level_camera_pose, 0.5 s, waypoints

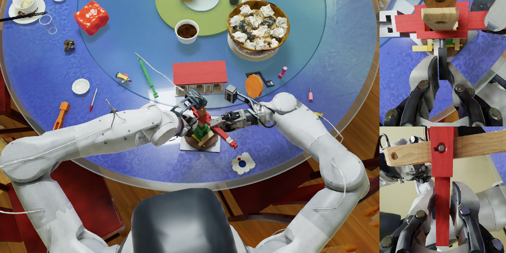R 67 944 365, -98 6 -20, 9 99 -11, 19. L -8 954 370, 38 87 33, 67 -1 -74, 10. Camera 1139, -1 93 36, 100 1 0
R517736341402506480509599489019 L498738343538587533567499426010

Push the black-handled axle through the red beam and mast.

R517736341402506480509599489000 L500739344538587533567499426000
